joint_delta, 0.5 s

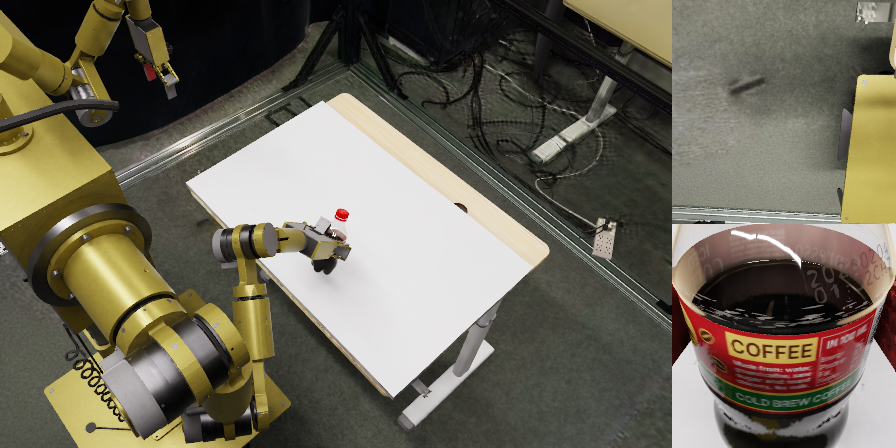R joints -94 95 -149 118 -32 -89 -145, 471 -164 111, 61 16 -78, 24 -97 -1, 62. L joints -123 -84 108 -115 -24 143 -32, 414 433 214, 0 1 -100, 1 -100 -1, 83. Camera -60 -743 1263, 40 43 -81, 74 -67 1

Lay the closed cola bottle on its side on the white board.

R752595625344771270498459 L498499500502499499500500
